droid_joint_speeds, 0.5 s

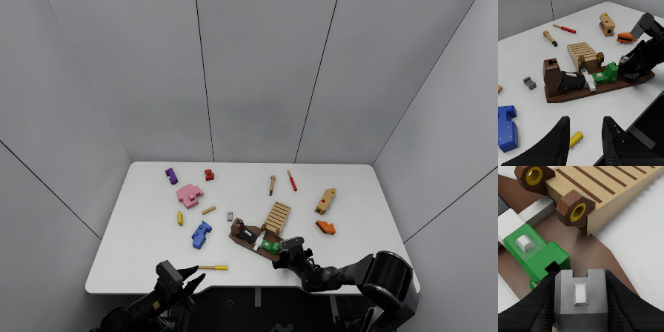R joints 55 102 -25 50 -33 -20, 261 -93 47, 68 26 -68, 34 -94 -1, 30. L joints -32 9 -16 -13 37 16, 123 185 216, 65 -62 -44, -69 -72 1, 22. Camera -101 59 970, 63 -2 -77, 0 -100 2

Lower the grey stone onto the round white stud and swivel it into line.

[0.18, 0.06, -0.15, 0.71, -0.14, -0.25, 1.00, 0.00, 0.00, 0.00, 0.00, 0.00, 0.00, 0.79]
